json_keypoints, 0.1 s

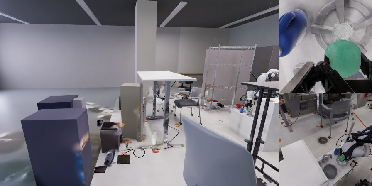R 589 21 85, 7 19 -98, -100 -5 -8, 52. Camera 2762 2234 971, -4 -97 -24, -100 5 0
{"arm": {"points": [580.9, -1.9, 202.1, 624.9, 23.3, 87.4, 552.7, 19.4, 81.8]}}

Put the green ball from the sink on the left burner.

{"arm": {"points": [584.9, -9.4, 192.6, 603.4, 5.2, 73.8, 571.4, 1.6, 72.8]}}
